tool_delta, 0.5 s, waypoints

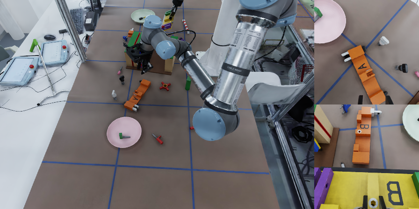R 104 846 1447, -34 94 5, 17 1 98, 21. L -94 774 789, -24 97 5, -60 -19 77, 39. Camera 1026, 0 82 58, 100 0 0

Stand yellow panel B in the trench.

R524388468501471502479 L499500500500500573501
